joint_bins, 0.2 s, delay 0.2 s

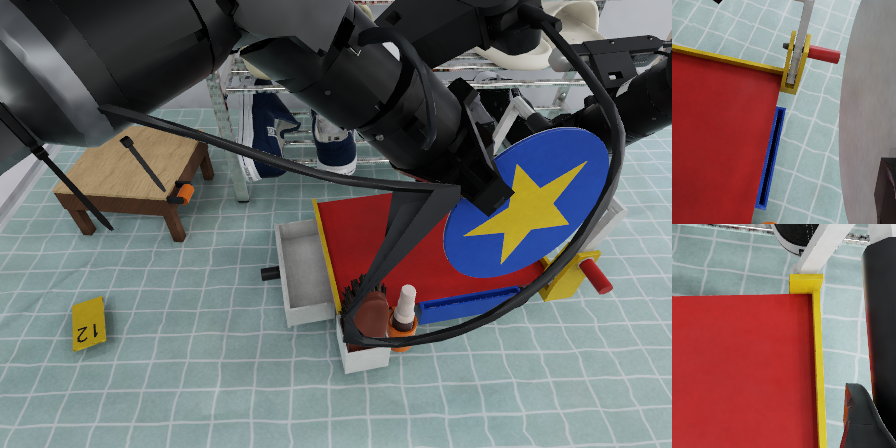R joints 4 98 -82 5 44 -7, 451 -242 204, 56 10 -82, 17 -98 0, 25. L joints -47 94 -100 -26 62 30, 254 -66 323, 15 -70 -70, -95 -30 10, 4. Camera 6 48 538, 69 0 -72, -1 -100 -1

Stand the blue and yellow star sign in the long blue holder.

128 128 128 128 128 128 65 131 136 129 128 126 140 0
